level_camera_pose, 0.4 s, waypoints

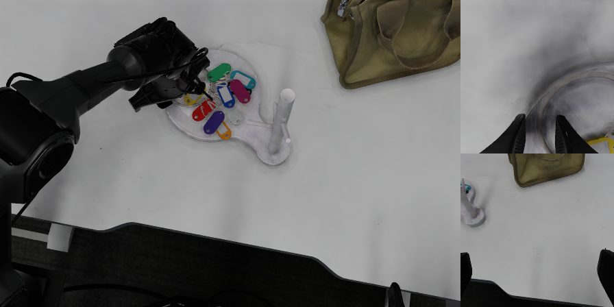R 253 707 28, -1 52 86, 100 8 -4, 99. L -105 909 377, -9 99 9, 81 2 59, 23. Camera 938, 0 96 28, 100 0 0
R563677257499552586600508496099 L474727344491599509581502559023

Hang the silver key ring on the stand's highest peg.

L474727344491599510581501558019
